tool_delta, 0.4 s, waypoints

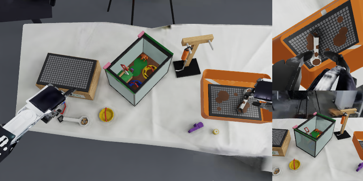R 408 704 237, -11 98 16, -82 -18 55, 24, tips 20 3 148, 13 50 146, 0 30 93, -13 21 91, -33 33 92. L -236 671 234, 42 85 31, 60 -52 61, 84, tips 18 -25 147, 28 83 137, 28 31 78, 40 30 74, 52 31 72. Camera 770, 0 93 37, 100 0 0

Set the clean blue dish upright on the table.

R499500500500500500506t500500500i500500500 L510480501512517513498
